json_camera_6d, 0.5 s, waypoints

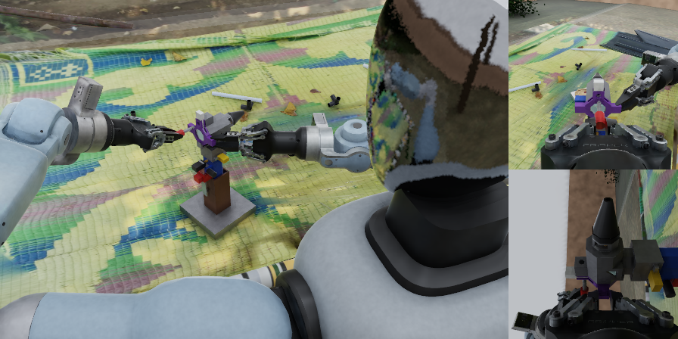R -82 -60 1012, -100 -2 1, -1 76 65, 16. L -157 -71 974, 61 -3 79, 71 47 -53, 13. Camera 883, 0 -75 -66
{"right": {"position": [-0.082, -0.060, 1.012], "rotation": [0.026, -0.653, 0.757, -0.008, 0.757, 0.654], "gripper": 0.016}, "left": {"position": [-0.157, -0.071, 0.974], "rotation": [0.354, -0.883, -0.308, 0.705, 0.468, -0.533], "gripper": 0.013}}

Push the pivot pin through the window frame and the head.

{"right": {"position": [-0.082, -0.060, 1.011], "rotation": [0.025, -0.661, 0.750, -0.002, 0.750, 0.662], "gripper": 0.000}, "left": {"position": [-0.151, -0.075, 0.979], "rotation": [0.341, -0.882, -0.325, 0.704, 0.469, -0.533], "gripper": 0.000}}
